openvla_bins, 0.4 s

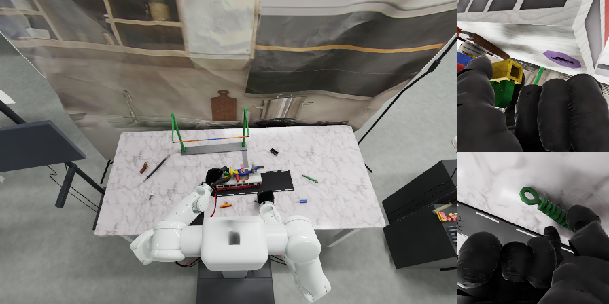R 191 284 1420, -19 48 86, -26 82 -51, 26, tips 2 -144 197, -7 -166 188, -12 -132 120, 20 -127 119, 24 -145 107. L 0 133 1403, 92 7 40, -16 -84 51, 29, tips -15 138 209, -7 169 194, -15 134 118, 3 130 110, 11 131 104. Camera 1382, -2 -52 -85

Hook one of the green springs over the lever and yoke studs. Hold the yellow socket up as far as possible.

129 131 132 128 128 128 38 131 124 126 130 132 126 128 128 128 128 128 128 128 128 128 128 128 128 128 128 128 82 128 128 128 128 128 128 128 128 128 128 128 128 128 128 128
